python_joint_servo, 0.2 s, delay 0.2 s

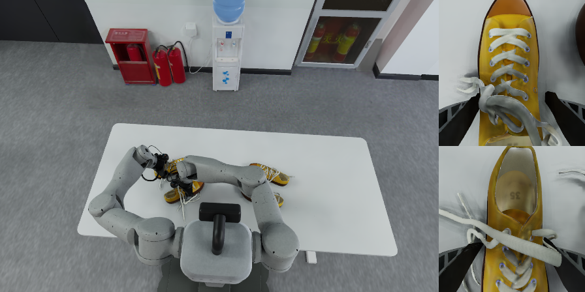R joints -17 -100 -13 -62 19 35 58, 332 206 31, -12 20 -97, 86 51 1, 82. L joints 47 -31 -31 -72 -22 21 -57, 463 296 30, 19 -42 -89, -90 -44 2, 81. Camera -144 -1 1321, 52 2 -86, 6 -100 2
right.servo_j([-0.305, -1.737, -0.231, -1.079, 0.324, 0.603, 1.013])
right.gripper.move(0.082)
left.servo_j([0.822, -0.543, -0.541, -1.257, -0.384, 0.372, -0.994])
left.gripper.move(0.081)

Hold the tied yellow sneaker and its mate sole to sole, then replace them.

right.servo_j([-0.267, -1.674, -0.191, -1.199, 0.332, 0.675, 0.985])
left.servo_j([0.767, -0.526, -0.542, -1.251, -0.377, 0.375, -1.089])
left.gripper.move(0.082)
